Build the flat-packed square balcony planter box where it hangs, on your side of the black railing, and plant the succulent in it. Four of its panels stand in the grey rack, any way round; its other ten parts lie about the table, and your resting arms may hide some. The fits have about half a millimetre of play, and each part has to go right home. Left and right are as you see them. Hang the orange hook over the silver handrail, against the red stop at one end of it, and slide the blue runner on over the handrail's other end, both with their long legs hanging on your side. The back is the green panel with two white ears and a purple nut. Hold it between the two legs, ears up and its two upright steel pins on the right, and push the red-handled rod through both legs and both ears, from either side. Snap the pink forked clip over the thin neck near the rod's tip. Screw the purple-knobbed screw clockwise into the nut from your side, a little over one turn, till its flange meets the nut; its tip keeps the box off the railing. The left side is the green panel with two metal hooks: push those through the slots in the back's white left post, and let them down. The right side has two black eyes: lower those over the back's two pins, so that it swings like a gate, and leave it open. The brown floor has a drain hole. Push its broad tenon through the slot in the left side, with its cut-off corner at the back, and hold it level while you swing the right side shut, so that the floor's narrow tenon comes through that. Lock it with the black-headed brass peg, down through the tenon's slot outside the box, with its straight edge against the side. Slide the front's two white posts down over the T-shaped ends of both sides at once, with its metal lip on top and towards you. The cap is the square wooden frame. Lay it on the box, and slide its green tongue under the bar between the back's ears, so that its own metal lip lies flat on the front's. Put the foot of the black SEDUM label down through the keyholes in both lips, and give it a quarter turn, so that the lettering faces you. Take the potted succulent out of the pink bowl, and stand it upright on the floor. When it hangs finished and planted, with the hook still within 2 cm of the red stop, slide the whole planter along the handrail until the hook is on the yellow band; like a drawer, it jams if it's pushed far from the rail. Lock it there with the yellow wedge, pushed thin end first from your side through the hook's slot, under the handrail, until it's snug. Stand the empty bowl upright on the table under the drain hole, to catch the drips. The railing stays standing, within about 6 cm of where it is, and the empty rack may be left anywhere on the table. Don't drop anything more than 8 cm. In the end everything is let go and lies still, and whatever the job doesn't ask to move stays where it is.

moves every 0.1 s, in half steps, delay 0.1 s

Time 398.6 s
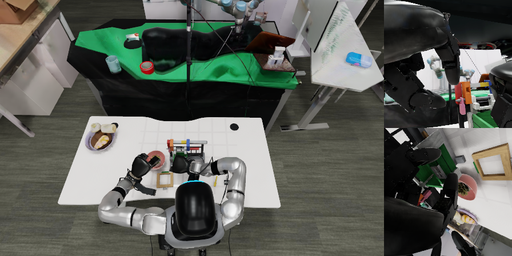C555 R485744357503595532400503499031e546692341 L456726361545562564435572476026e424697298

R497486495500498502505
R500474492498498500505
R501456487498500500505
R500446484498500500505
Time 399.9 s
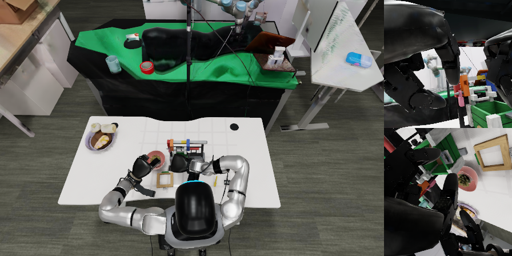C555 R485735354501595531400502497031e548687340 L456730360541566562428566478026e425698298

R500500500500500500505 L490572484497510540500
R500500500500500500505 L490574484495510540500
R500500500500500500505 L490574484495510540500
R500500500500500500505 L490576482495510540500
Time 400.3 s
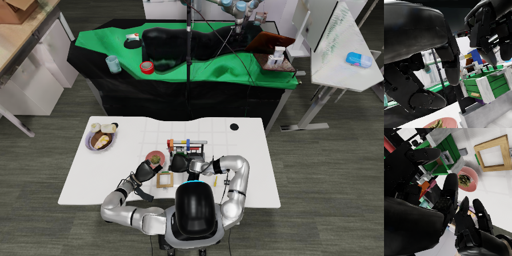C555 R485735354502595531400502497031e548687340 L455744357528577558412545482026e426701300

R500500500500500500505 L488574482497512540500
R500500500500500500505 L488574482495512540500
R500500500500500500505 L488570482494510538500
R500500500500500500505 L490560484496508534500
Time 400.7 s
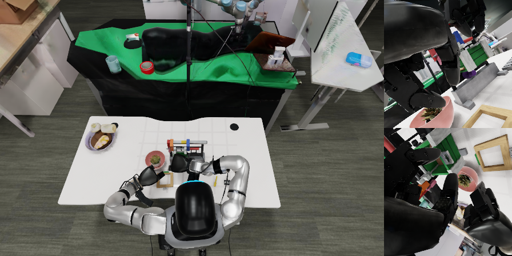C555 R485735354502595531400502497031e548687340 L455754354515582555404526487026e427704301

R500500500500500500505 L491550488498508527500
R500500500500500500505 L494532491498506517500
R500500500500500500505 L494528491497504515500
R500502500500500500505 L494526491497504515500
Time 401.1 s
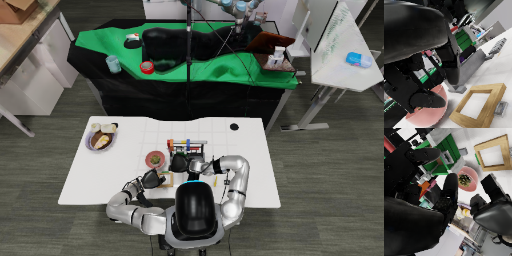C555 R485735354501595531400502497031e548687340 L454762353506584553401512491026e428706302

R500500500500500500505 L496526491499504515500
R500500500500500500505 L496524491499504513500
R500500500500500500505 L496522493498504511500
R500500500500500500505 L496522493496504511500
